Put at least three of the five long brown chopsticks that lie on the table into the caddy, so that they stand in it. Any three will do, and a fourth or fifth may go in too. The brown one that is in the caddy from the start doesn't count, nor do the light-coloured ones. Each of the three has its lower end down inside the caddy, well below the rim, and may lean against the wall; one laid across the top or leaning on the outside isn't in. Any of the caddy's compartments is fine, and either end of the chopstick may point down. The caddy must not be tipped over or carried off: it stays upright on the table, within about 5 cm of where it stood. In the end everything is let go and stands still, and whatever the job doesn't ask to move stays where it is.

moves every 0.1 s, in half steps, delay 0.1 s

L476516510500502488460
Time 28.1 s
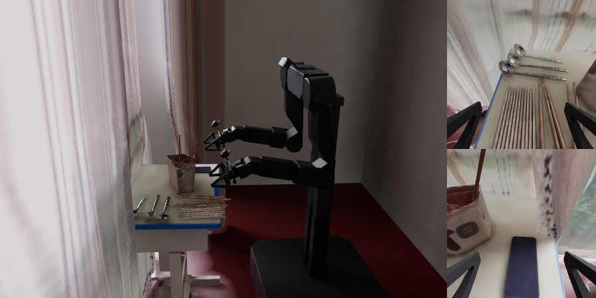C520 R475679755408538489488500599100e593675779 L488676640407535489488497599099e607675644

R498492500 L452532515501502476460
R498492500 L435530522502502478460
R498494500 L436534526503504474460
R498494498 L442550526502504466467
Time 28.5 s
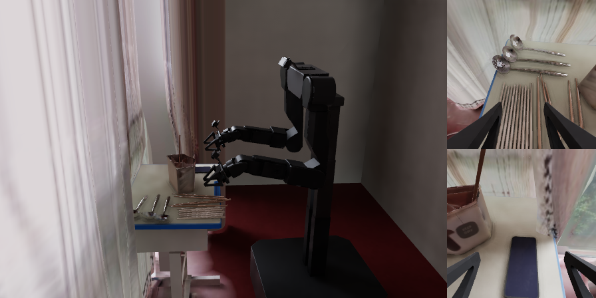C520 R475679755408538489488500599100e593675779 L480681643412548491489498599042e598676645

R498494500 L452540519501502474482
L449538521503504474500
L451550523503504464500
L460536515501502476500
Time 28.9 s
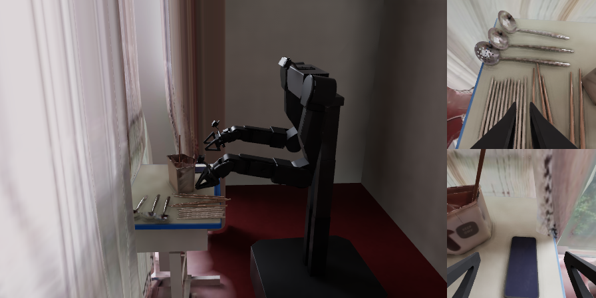C520 R475679755408538489488500599100e593675779 L471689646425565494491499600015e584674645

L462532517503504476500
L470552517503504464500
L460556515502506460500
L462540515503506464500e419466487
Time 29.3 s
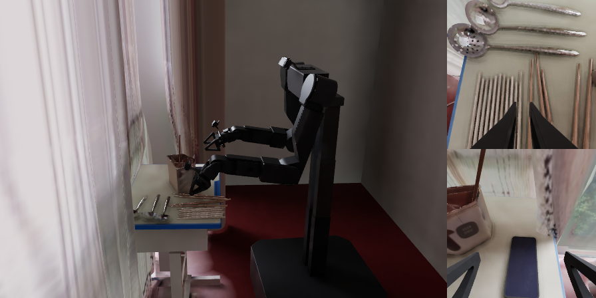C520 R475679755408538489488500599100e593675779 L464697649440580496493500600015e571671645

L480534508503502474500
L492536500499502475500
L499536496499502475500
L492528498500502478500
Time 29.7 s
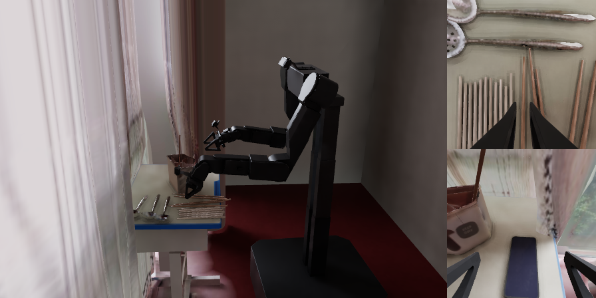C520 R475679755408538489488500599100e593675779 L461703652456590499496499600015e560666644

L491518496501502482500
L493512497500500490500
L499514496
L502518498
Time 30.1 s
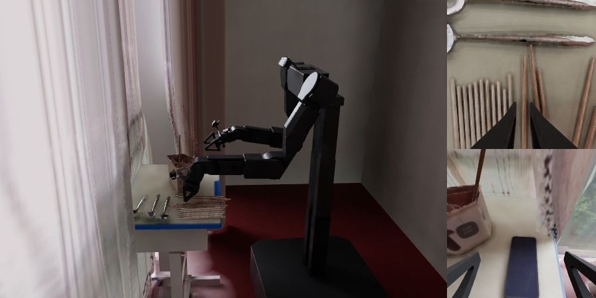C520 R475679755408538489488500599100e593675779 L459706651464593500497499600015e555663643

L503520496
L503520496
L503514496e496494489
L503508496e496494487
